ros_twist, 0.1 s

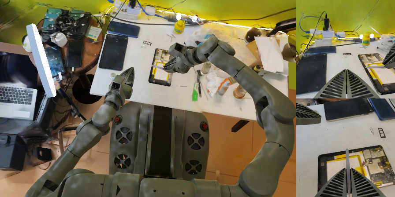R 598 2 37, 15 51 -85, 96 -28 0, 8. L 557 161 68, 90 -24 -37, -26 -97 0, 0. Camera -24 49 1215, 36 2 -93, 8 -100 1

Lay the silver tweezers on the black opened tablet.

right_twist: {linear: {x: 0.001, y: 0.002, z: -0.011}, angular: {x: 0.00, y: 0.00, z: 0.00}}
right_gripper: {position: 0.000}
left_twist: {linear: {x: 0.000, y: 0.000, z: 0.000}, angular: {x: 0.00, y: 0.00, z: 0.00}}
left_gripper: {position: 0.000}
